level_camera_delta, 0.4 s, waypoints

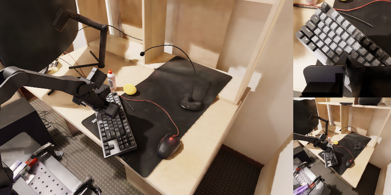R -186 581 575, 22 88 41, 88 0 -48, 0. Camera 638, 0 66 75, 100 0 0

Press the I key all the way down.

R531505479500500499500
